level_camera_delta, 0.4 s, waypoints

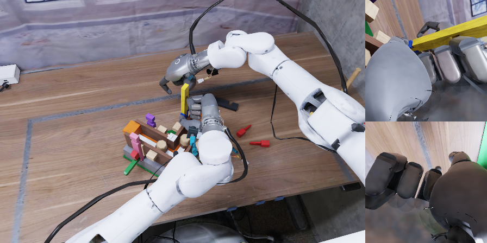R -27 768 634, -7 100 -1, 80 4 -60, 25, tips -31 -140 247, -30 -176 249, -8 -135 151, 11 -139 143, 32 -146 135. L 7 710 513, -72 49 49, 52 -8 85, 20, tips -20 153 238, -20 180 239, 0 141 147, 18 144 139, 35 150 128. Camera 883, 0 83 56, 100 0 0

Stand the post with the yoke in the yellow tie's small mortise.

R500500500500500500499i500500500m500500500 L499501500500500500506t499497501i500501500r500500500
